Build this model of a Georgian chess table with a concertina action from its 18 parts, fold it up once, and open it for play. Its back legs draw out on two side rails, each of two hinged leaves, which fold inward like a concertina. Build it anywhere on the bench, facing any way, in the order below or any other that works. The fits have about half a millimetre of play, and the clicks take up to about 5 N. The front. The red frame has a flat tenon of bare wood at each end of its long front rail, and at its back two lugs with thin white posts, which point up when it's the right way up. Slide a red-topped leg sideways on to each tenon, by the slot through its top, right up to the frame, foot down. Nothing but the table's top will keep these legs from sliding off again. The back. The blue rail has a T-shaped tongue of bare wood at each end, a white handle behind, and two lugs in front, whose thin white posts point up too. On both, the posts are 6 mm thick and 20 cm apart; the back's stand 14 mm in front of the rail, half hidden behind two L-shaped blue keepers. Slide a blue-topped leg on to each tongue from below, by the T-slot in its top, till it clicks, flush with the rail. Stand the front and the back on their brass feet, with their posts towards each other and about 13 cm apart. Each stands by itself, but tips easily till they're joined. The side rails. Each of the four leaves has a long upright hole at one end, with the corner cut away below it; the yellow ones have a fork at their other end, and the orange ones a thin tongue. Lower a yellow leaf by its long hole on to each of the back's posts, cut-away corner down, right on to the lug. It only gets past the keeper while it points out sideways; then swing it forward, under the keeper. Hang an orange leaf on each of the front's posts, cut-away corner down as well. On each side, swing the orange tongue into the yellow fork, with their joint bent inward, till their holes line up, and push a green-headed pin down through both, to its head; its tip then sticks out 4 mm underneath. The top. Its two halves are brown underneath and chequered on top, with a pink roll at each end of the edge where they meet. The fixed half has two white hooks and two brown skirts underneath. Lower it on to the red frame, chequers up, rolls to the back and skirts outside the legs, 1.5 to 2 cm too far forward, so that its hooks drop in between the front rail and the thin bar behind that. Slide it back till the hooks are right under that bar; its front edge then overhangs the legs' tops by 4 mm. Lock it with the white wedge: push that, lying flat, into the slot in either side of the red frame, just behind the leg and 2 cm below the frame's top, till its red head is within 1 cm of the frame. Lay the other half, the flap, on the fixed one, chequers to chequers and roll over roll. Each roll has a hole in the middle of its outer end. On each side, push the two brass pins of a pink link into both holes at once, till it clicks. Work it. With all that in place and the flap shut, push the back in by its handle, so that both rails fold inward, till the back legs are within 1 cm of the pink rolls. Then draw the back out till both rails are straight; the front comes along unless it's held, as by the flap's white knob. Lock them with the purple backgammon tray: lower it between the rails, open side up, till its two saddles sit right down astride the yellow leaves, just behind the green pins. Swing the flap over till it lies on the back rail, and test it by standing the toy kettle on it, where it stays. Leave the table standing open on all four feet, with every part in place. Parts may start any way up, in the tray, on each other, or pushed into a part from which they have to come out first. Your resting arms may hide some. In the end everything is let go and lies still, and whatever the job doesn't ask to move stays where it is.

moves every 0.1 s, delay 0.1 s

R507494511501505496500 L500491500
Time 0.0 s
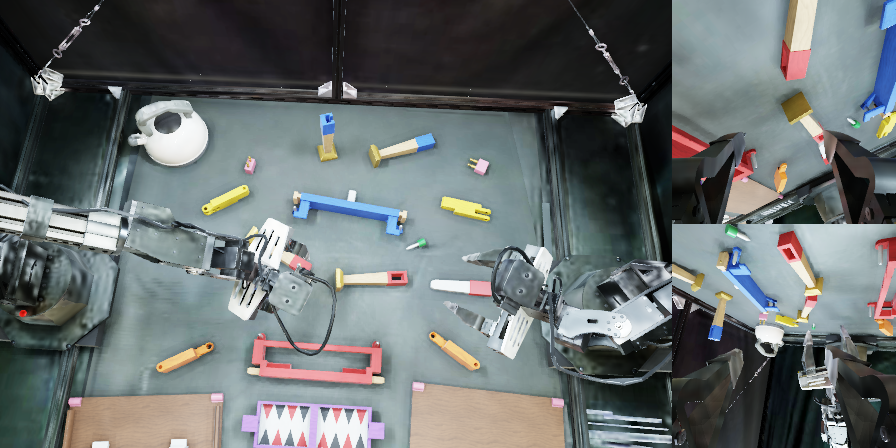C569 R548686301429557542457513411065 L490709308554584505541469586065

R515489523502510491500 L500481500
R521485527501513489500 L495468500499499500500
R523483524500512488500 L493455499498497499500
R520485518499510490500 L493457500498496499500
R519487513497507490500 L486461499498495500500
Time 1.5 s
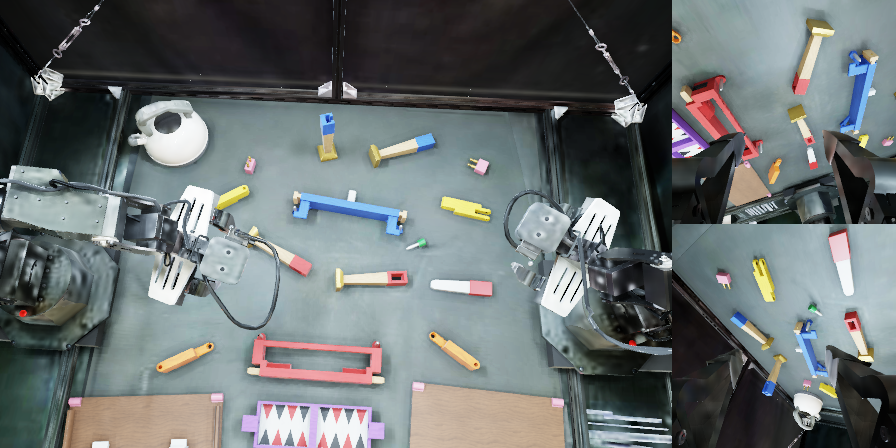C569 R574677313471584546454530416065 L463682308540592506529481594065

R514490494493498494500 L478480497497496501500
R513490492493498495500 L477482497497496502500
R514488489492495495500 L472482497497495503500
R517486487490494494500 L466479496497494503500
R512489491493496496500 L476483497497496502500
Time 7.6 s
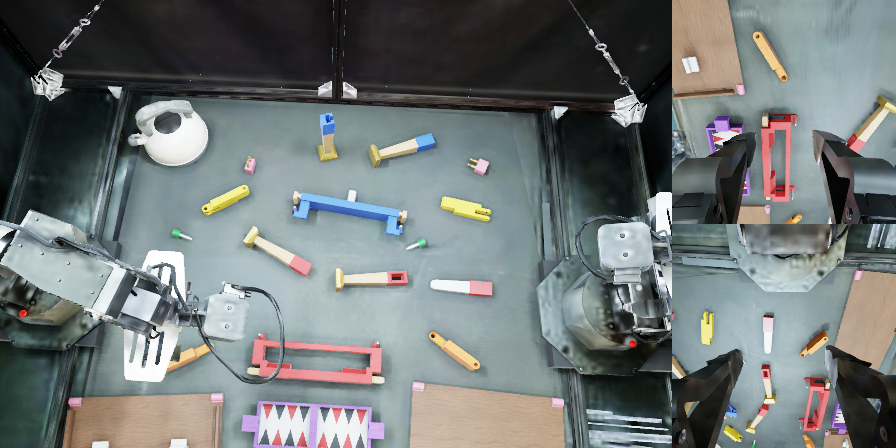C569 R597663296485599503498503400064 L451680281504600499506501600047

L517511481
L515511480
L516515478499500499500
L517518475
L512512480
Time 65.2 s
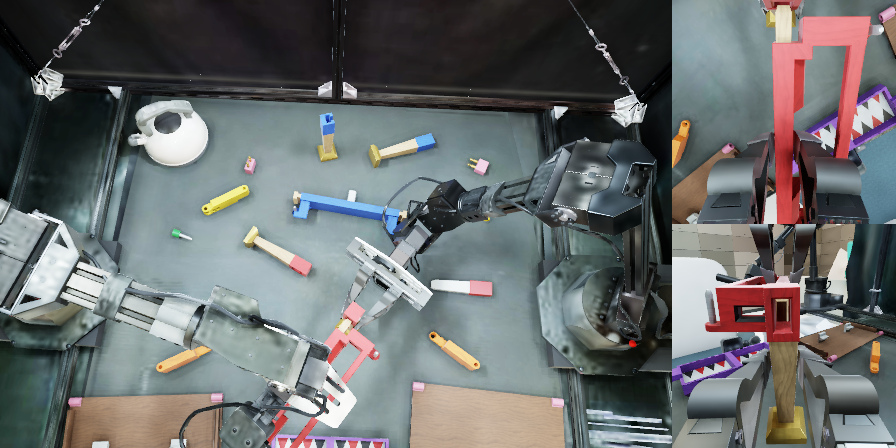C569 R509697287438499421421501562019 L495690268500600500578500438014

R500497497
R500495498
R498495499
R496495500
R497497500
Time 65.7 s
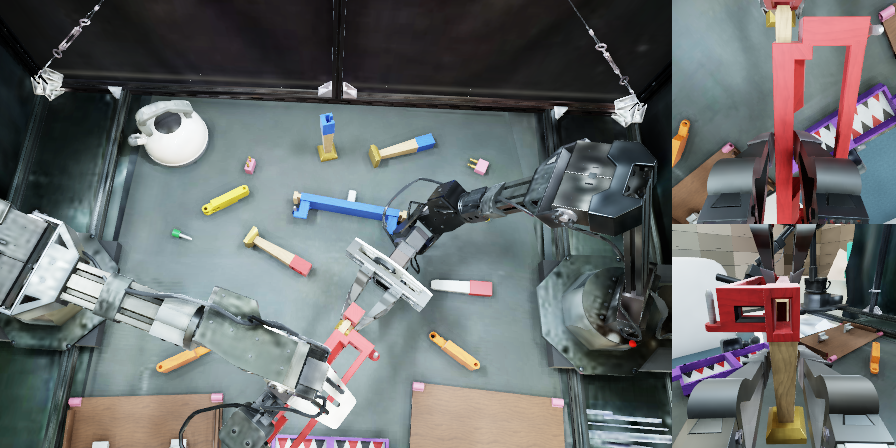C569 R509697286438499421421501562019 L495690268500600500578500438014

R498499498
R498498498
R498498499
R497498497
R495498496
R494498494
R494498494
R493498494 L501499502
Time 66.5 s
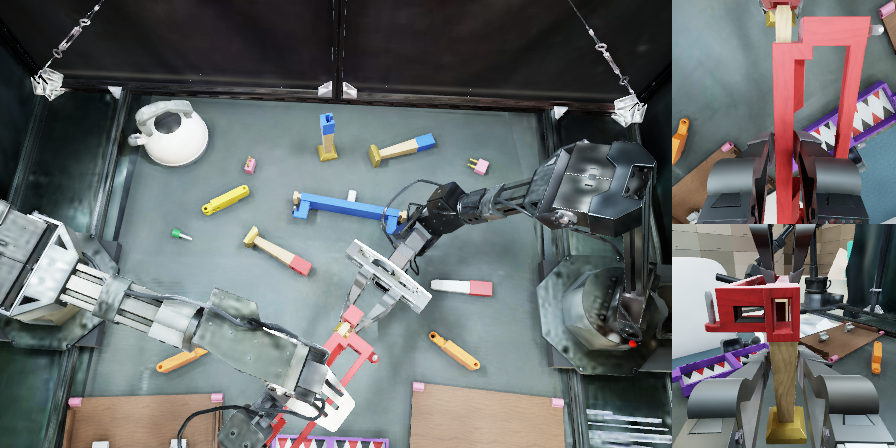C569 R508697285438499421421501562019 L494690267500600500578500437014

R493497494 L502500503
R493497494 L502499504
R494497494 L503499504
R494497495 L503500504
R495497495 L503500505
R495497495 L503499505
R494497495 L503499505
R495497496 L503500505
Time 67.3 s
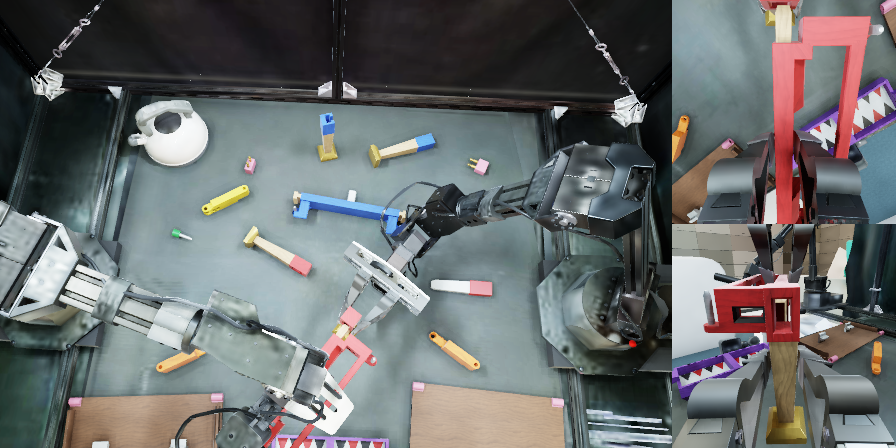C569 R507697285438499422422501562019 L494690266499600499578500437014

R495497496 L503499505
R496497496 L503499505
R496497496 L503500505
R496497496 L503499505
R496497496 L503499505
R496497496 L503499505
R496497496 L503499505
R496497496 L503500505
R496497496 L503500505
R496497496 L503499505
R498498498501499501490 L503499505
R501498500 L503499505
R502499501 L503499505
R503499503 L503499505
R505500504501500500490 L503499505
R505500505 L502499504
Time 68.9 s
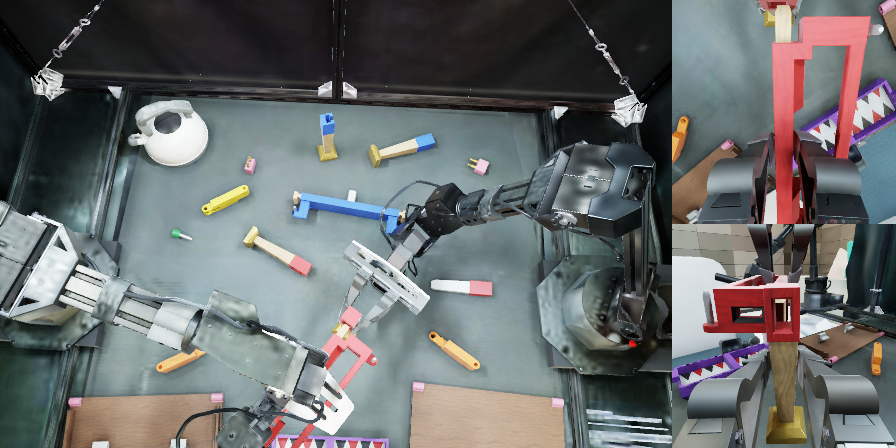C569 R508697285438499421421500562019 L494690266500600500578500437014

R504500503 L501500502
R504500501
R504500499
R503499499
R503499499
R503499499
R502499499
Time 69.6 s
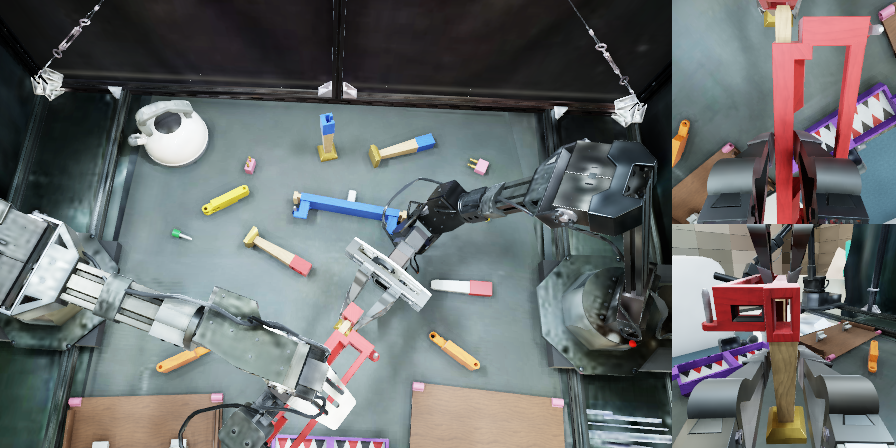C569 R508697287438499422422500562019 L495690267500600500578500437014

hold
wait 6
R501502500501500499490
R501503502
R501503502500499498490
R500504503
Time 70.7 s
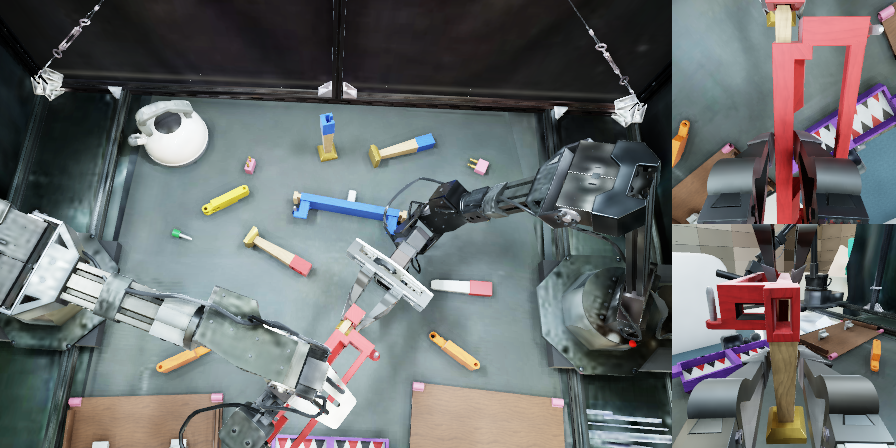C569 R509698286438501421421500562019 L495690268501600500578500438014

R497503502
R495503502 L499500497
R496504501 L499500498
R497506500
R499504499 L500500498
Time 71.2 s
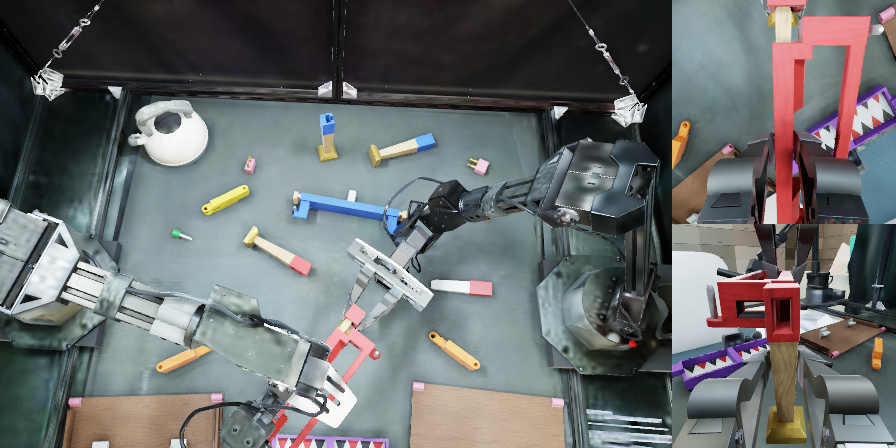C569 R509698286439501421421501561019 L495690268501600500578500438014

R500502498
R500500497
R499498498
R497497499
R496497500
R495499500
R495501501
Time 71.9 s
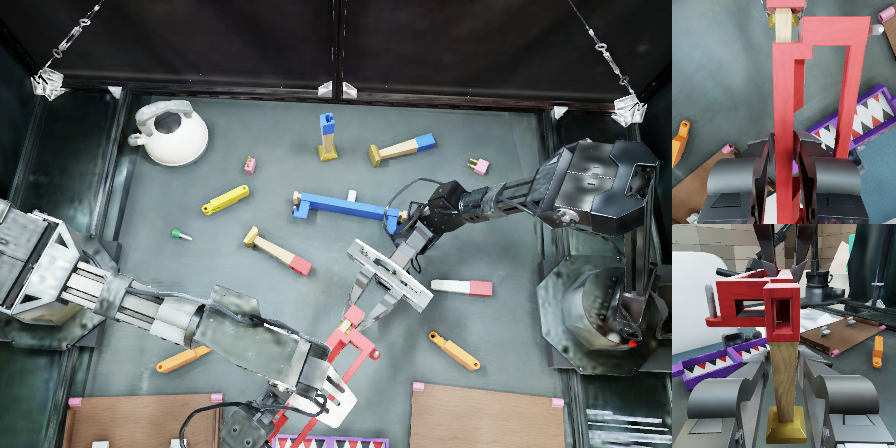C569 R509698286439501421421501561019 L495690268500600500578500438014

R496503500
R498504499
R499503498
R500502497
R500500497
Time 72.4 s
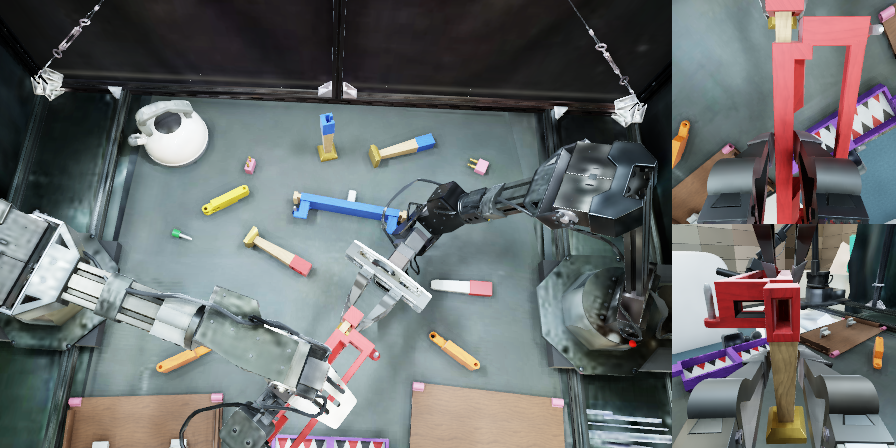C569 R509698285439501421421501561019 L495690268500600500578500437014

R500498498
R498497500
R496497501
R497500500
R498501500
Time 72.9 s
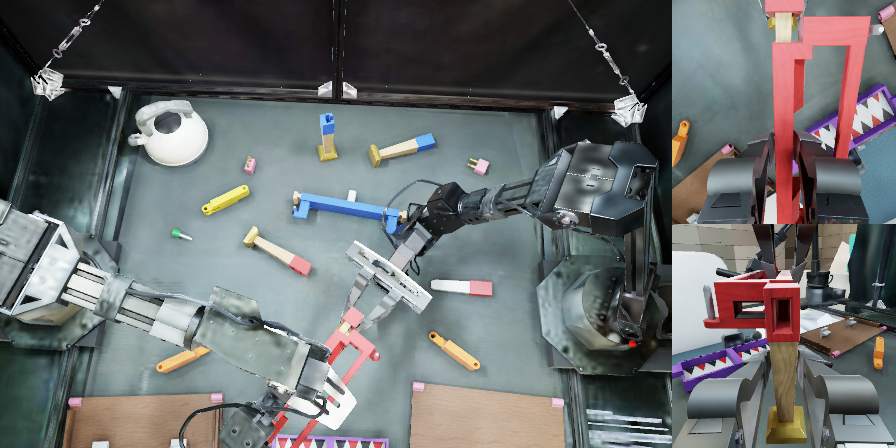C569 R509698285439501421421501561019 L495690267501600500578500437014

R498501500
R498501500
R497501498
R495501497
R495500496
R494501495
R494501495
R494501495
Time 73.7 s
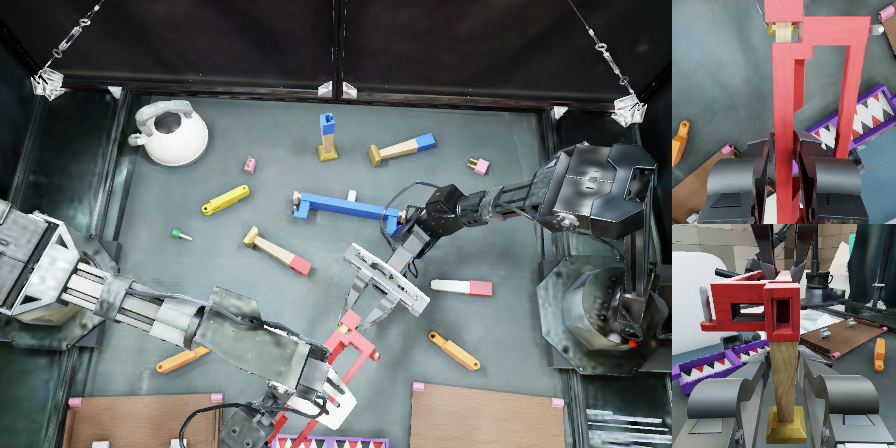C569 R507698284439501421421501561019 L495690267501600500578500437014

R496501497
R496501498
R497501499
R497501499
R497500499
R497501499
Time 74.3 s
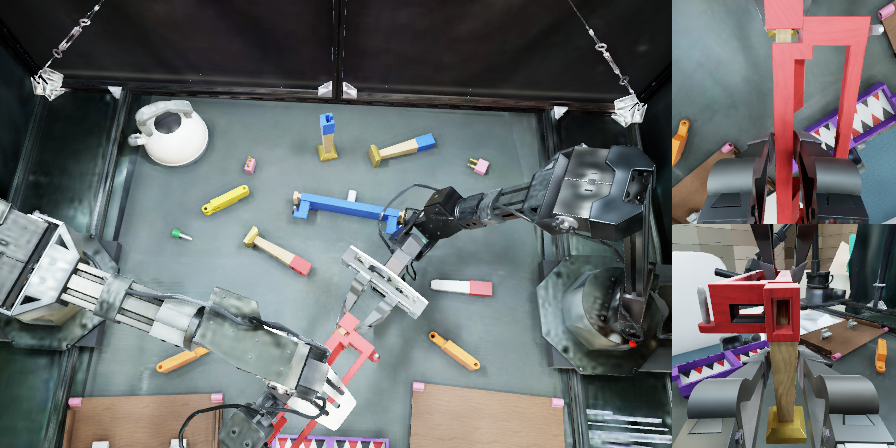C569 R507698283439501421421501561019 L495690267500600500578500437014

R498501499
hold
hold
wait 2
R498499498
R496499495
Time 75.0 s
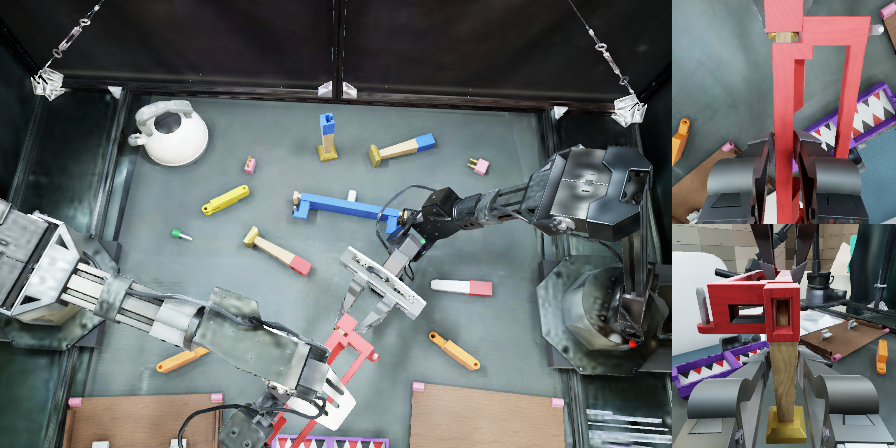C569 R506698283439501421421501561019 L494690267500600500578500438014

R497499496
R497499497499501501490
R495499495
R496499496
R497498497 L501500502
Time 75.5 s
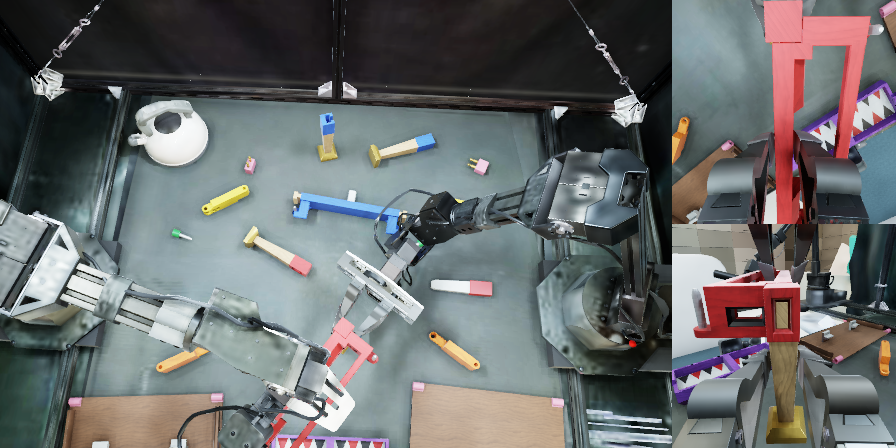C569 R505699281439500421421502561019 L494690266500600499578500437014

R498498499 L502500504
R498498499 L502499504
R498498500 L502499504
R500498502 L502500504
R501498503 L502500504
R501498503 L502499504
R501497503 L502499504
R501498503 L501500503
R500498503 L502499503
R501498502 L501499503
R500498503 L501500502
R500498503 L501499502
R501498501
R500498501
hold
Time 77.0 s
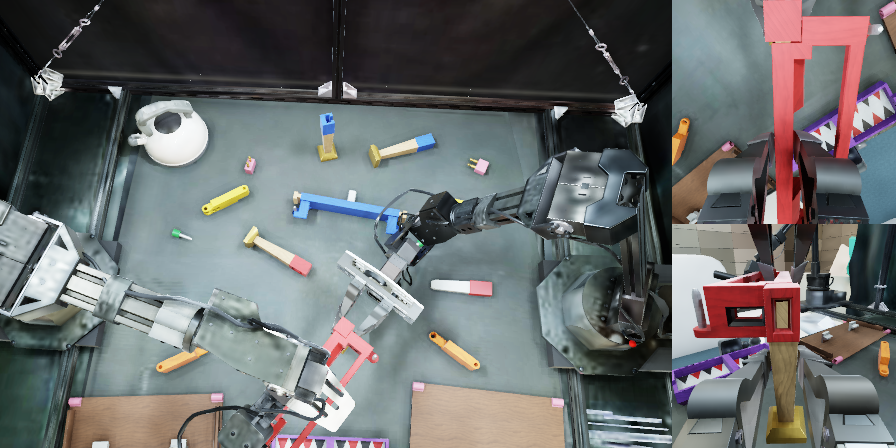C569 R505698281439500421421502561019 L494690267500600500578500437014

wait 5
R500499501500501500514
R500499501500501500510
R500499500500501500507
L495500491
R502502500 L493500484499502502490
R502502500 L494500484499502502490
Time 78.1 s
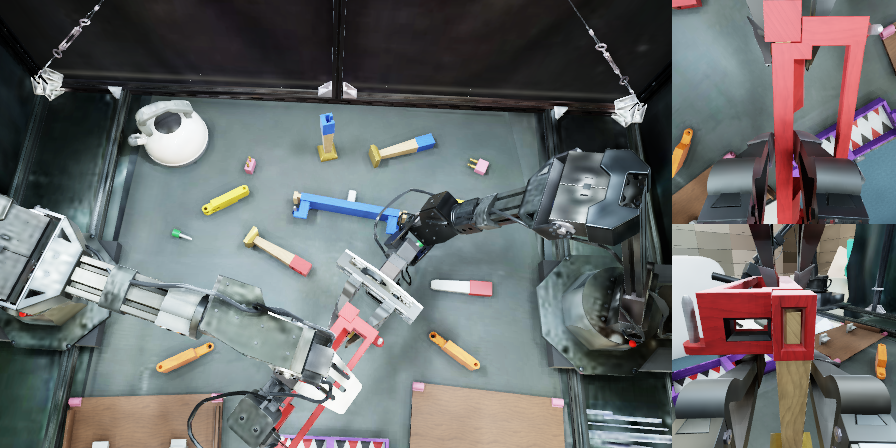C569 R505698281438499422422501562028 L496690271501600501579500439014

R507502508 L488498479496502503490
R512501516 L483498476494502505490
R519500526501499500500 L474490478494500505490
R523499531502498501500 L468481482496499504490
R522500527503498501500 L471478488497498502490
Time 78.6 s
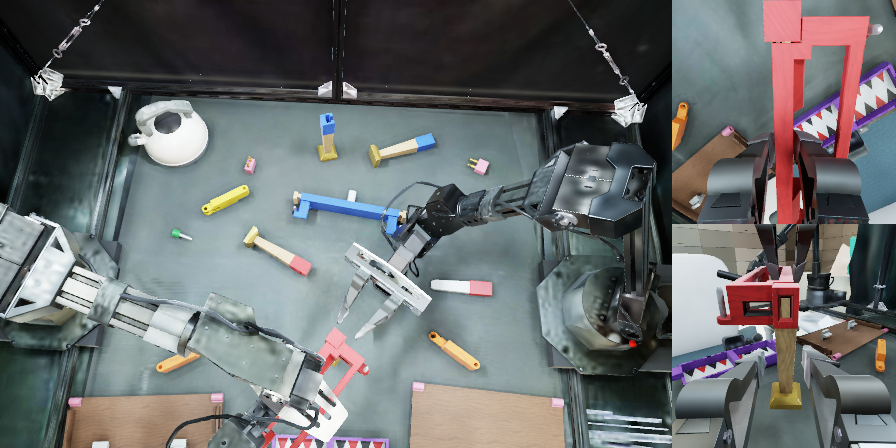C569 R509698286439501421421501561028 L490688262496600495578500437014

R518500514506494501512 L471475499499496500490
R516501503509491501512 L471473507501494498490
R513501497510490501507 L473474511503493497490
R510501496511490502500 L472475513503492497490
R507501496513490503500 L470476514503492497490
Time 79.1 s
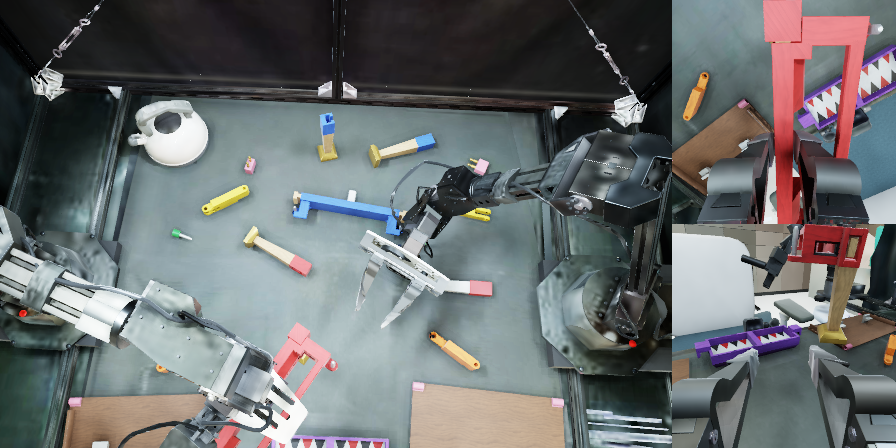C569 R517698289448509415414494551039 L479677262499600495582498443014

R505501496512491503500 L473478514503493497490
R505502495514490503500 L473481514503493497490
R506503493516488504500 L472483515503493498490
R506503493518487505500 L481491511502495499490
R506503495519487505500 L490498506
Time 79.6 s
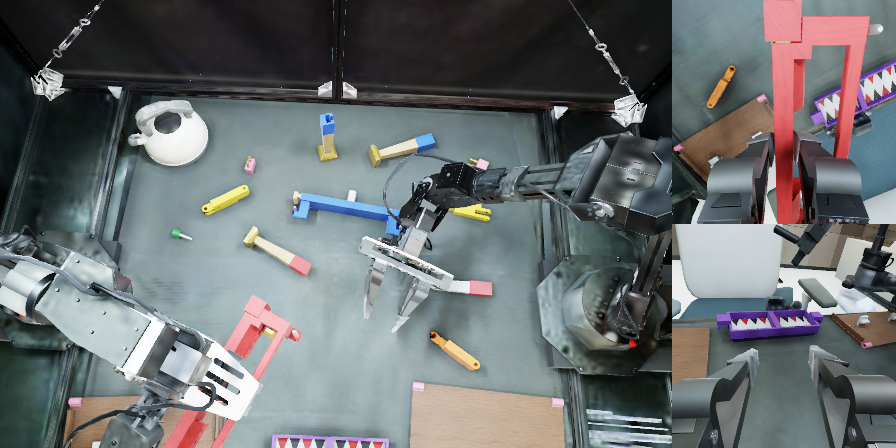C569 R521699286461525411408482535039 L468666268506600497588494452014

R505502498519488506500 L496503502
R503502499519488506500 L497505501
R502502502520488506500 L498505501
R501502504520488507500 L498505501
R499502507520489507500 L498504501
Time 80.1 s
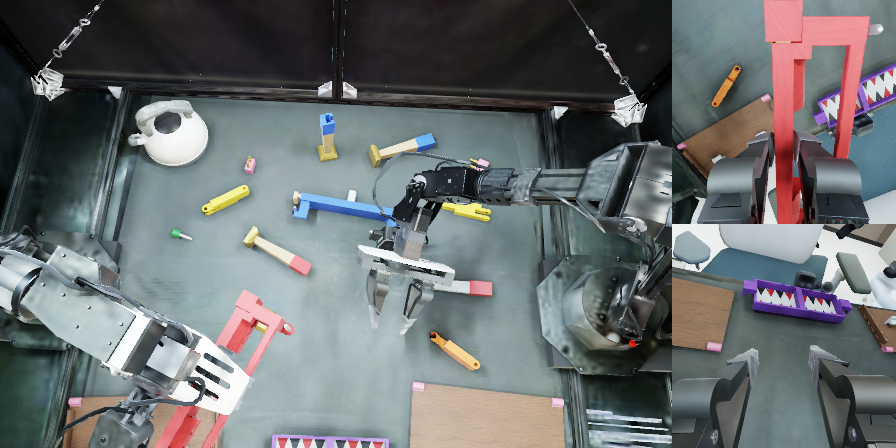C569 R525701285475547415405469510039 L466666269506600498588494453014

R497501509520490507500 L499502501
R495501512521490508500
R494500513521490508500
R491501515521491508500
R489502517520491508500
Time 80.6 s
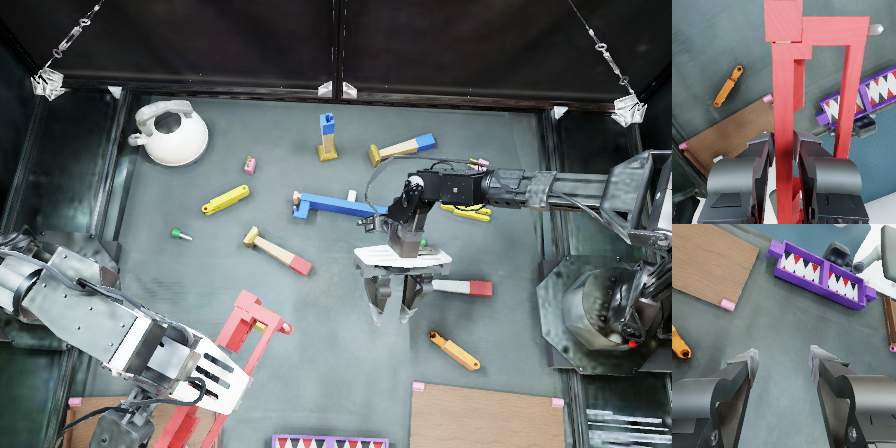C569 R525702288483569429409462485039 L466666269505600499588495454014

R485505519521491507500
R482506522521491507500
R477512524521490506500
R474517526521490505500
R471521527521490504500
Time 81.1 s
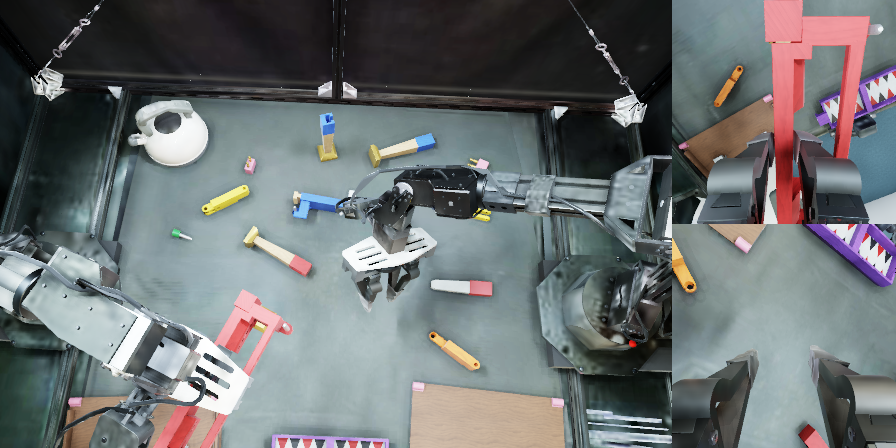C569 R520705296486586450416463460039 L466666269505600499588495454014

R470520527521490504500
R469517525519491505500
R471513522517492505500
R475511519514493504500
R482506513509496503500
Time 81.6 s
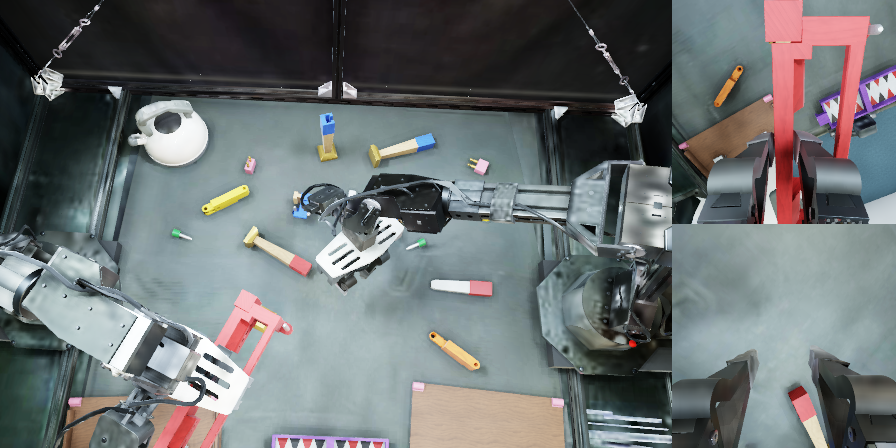C569 R511713306488596473425473439039 L466666269505600499588495454014

R483503510507497503500
R483503510507497504500
R483503509507497504500
R484502508506497503500
R485502508506498503500
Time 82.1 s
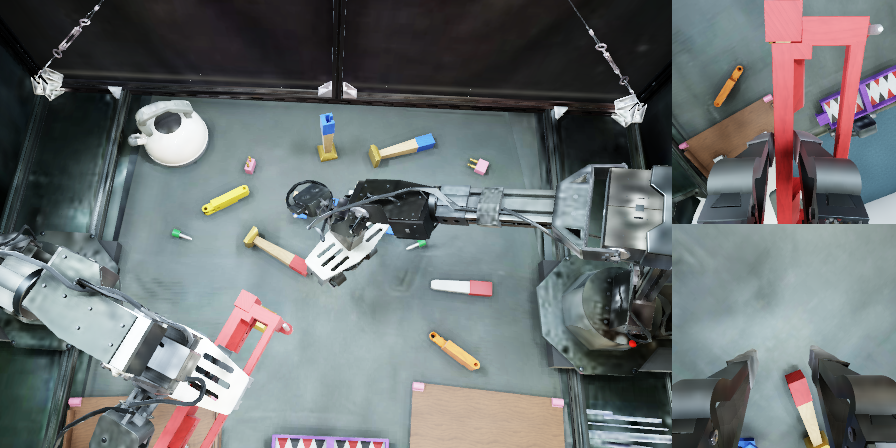C569 R507715310487597482429478433039 L466666269505600499588495454014

R485501508506498503500
R485502508505498503500
R486500506504498503500
R489500505503499503500
R490499504502500503500
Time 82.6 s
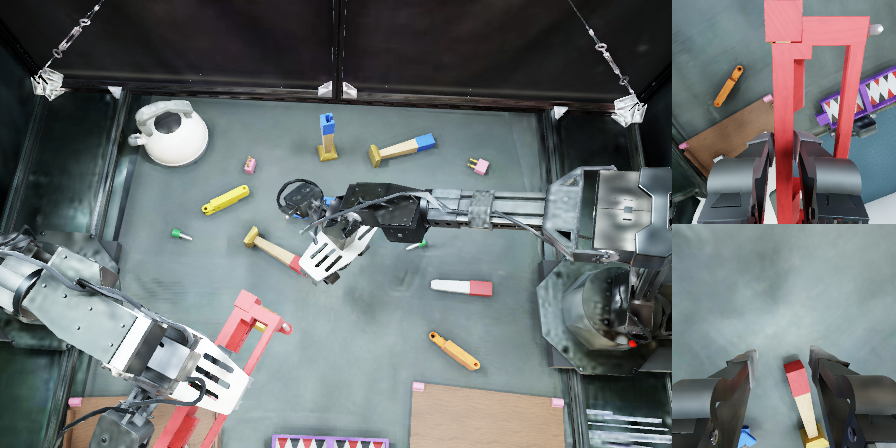C569 R504716312486598487432481429039 L466666269505600499588495454014

R491498502
R492499502
R493499502
R493498502
R495499502
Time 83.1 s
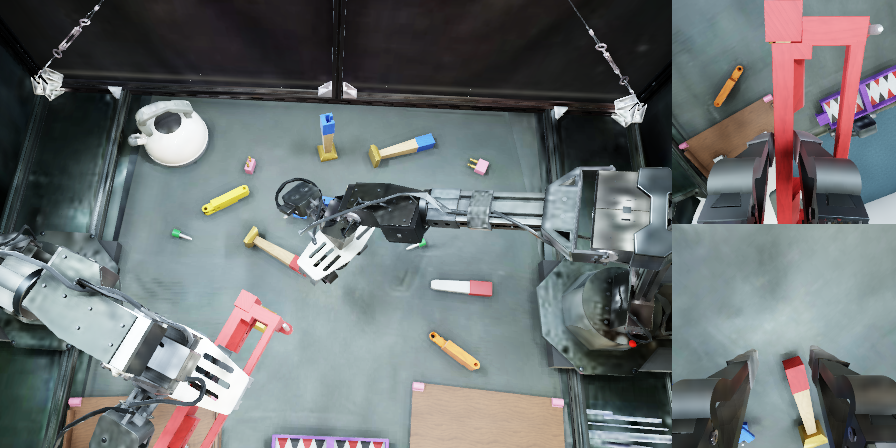C569 R503716312485598488432481429039 L466666269505600499588495454014

R496499501
R497499501
hold
hold
hold
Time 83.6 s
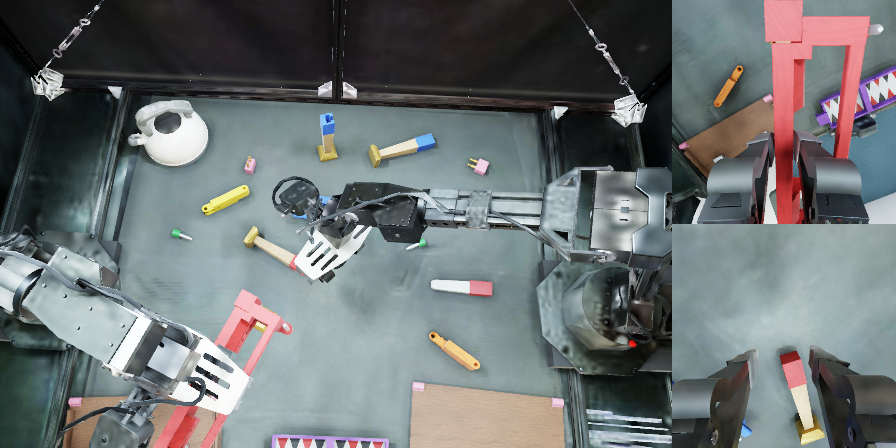C569 R502716313484598488433480429039 L466666269505600499588495454014

hold
R489503507506496501500
R477506513513492504500
R468507515517489506500
R464505515518488507500
R465508514516490506500
R468509512513492506500
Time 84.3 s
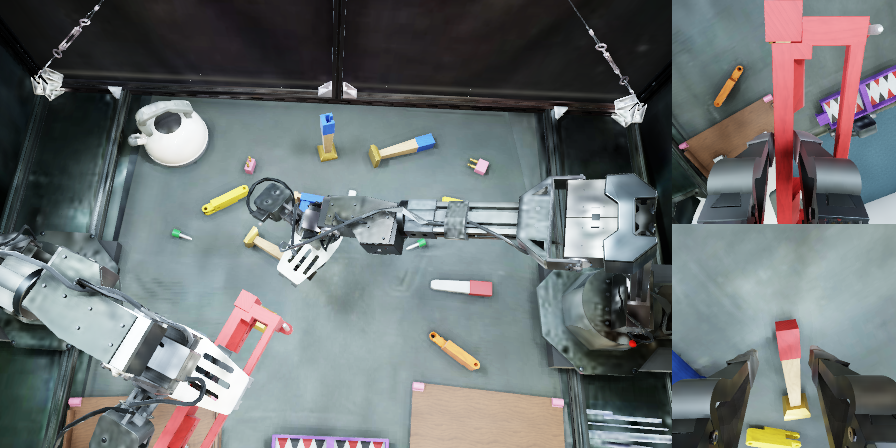C569 R491718318478598505443492418039 L466666269505600499588495454014

R474510510511493505500
R483506507507495504500
R490507504504498502500
R493509503
R494509502
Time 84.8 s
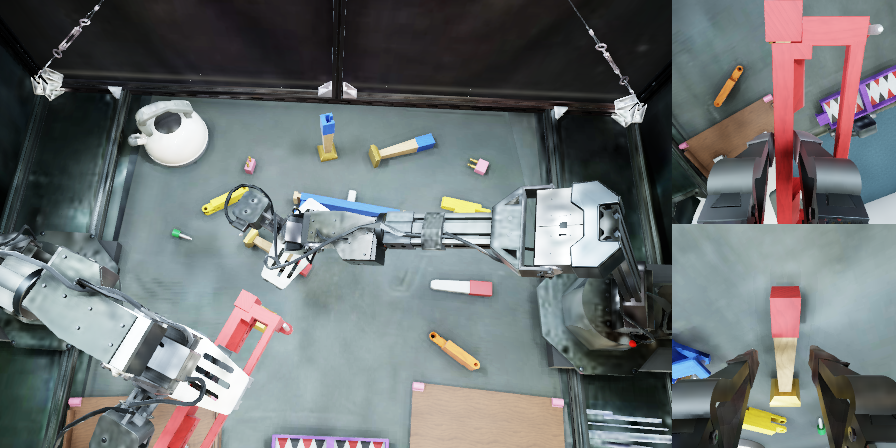C569 R483723322473595515450500413039 L466666269505600499588495454014

R496507501
R496505501
R496505502
R497503502
R497503502
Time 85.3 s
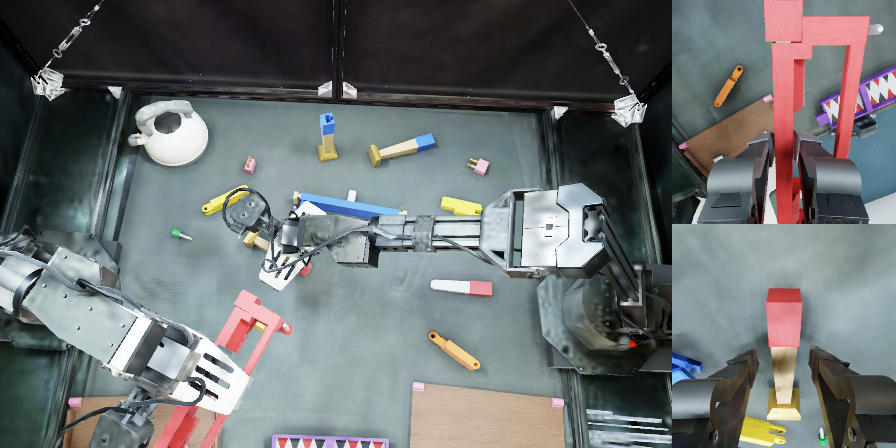C569 R481727322474595515450500413039 L466666269505600499588495454014

R497504503
R497503503
R497500503
R498498502
R499497502500501501461
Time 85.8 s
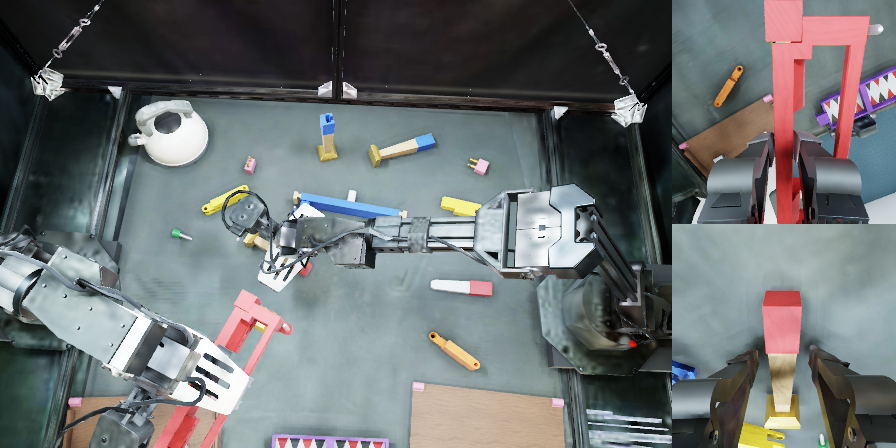C569 R481729322474595515451500413039 L466666269505600499588495454014

R499497502500501501461
R500498502500501501474
R499498502500500501481
R500497502500500501481
R500497501500500500481
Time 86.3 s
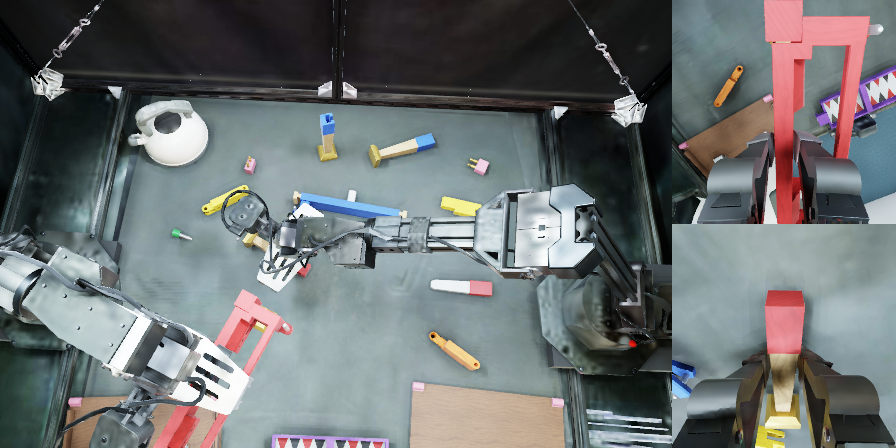C569 R480729323473595515450500413019 L466666269505600499588495454014

R500498501
R501498501
R500497501
R500497500
R500499501
R500499501
hold
R499498501
R499498501
R499498501
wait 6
R499492499 L503502500500493501490
R500485499 L505503501499485500490
R500476499 L507504500499480501490
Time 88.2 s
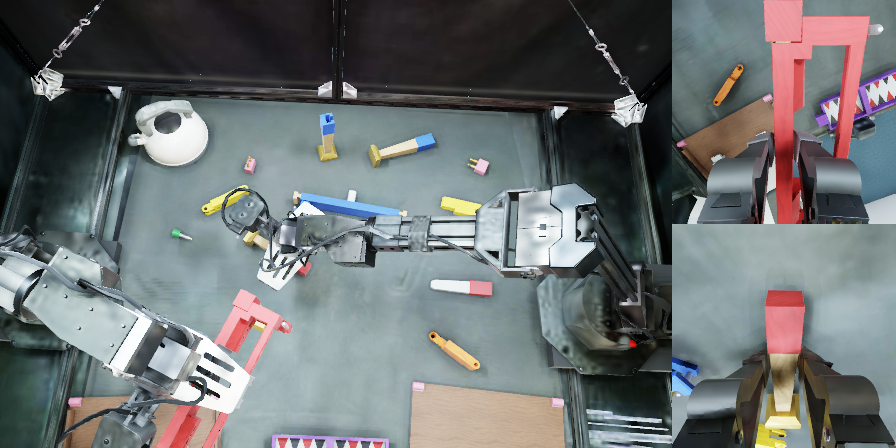C569 R480728323473595515450500413019 L466667269505600499591495458014

R500473499 L509503500499478501490
R500481499 L510503500499478500490
R500491499 L510502501499478500490
L511502501499477500490
L511502501499477500490
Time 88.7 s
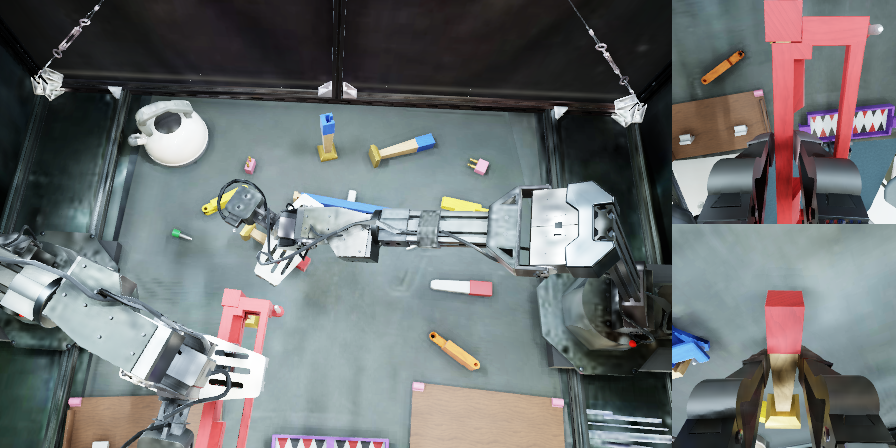C569 R480720323473595515450500413019 L468669268503600499599497490014

L511502501499477500490
L511502501499478500490
L512502501499478500490
L511502501499477500490
L511502501499477499490
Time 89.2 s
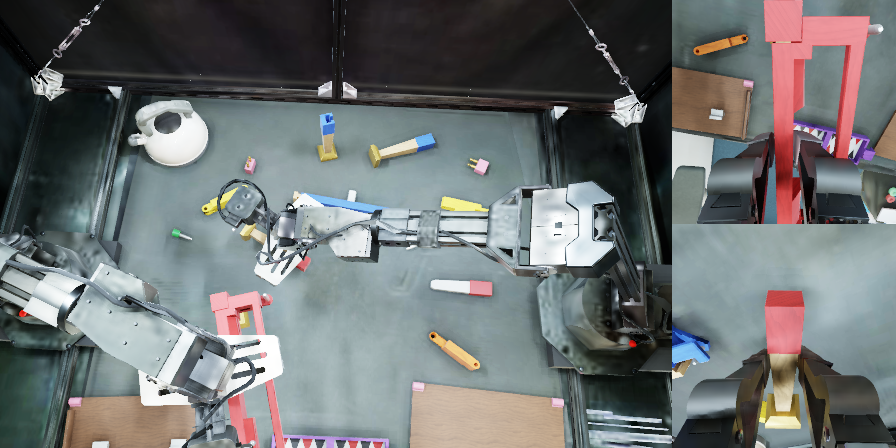C569 R480720323473595515450500413019 L471671268502600500597498525014

L511502501499478499490
L511502501499478499490
L511502501499477500490
L511502501499477500490
L511502502499477500490
